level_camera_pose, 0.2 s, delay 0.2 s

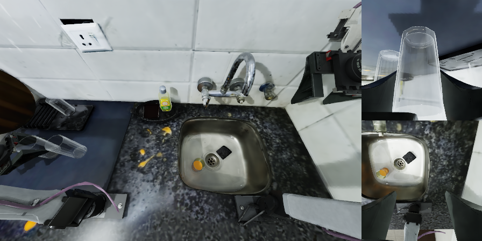R 360 247 216, 1 90 43, 100 0 -2, 87. L -572 469 155, 26 93 26, -69 -1 73, 66. Camera 543, 0 86 51, 100 0 0
R590562304501590543600500498087 L357617289526593526431499573066

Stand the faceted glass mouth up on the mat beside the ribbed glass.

L357619289530592527431501572026
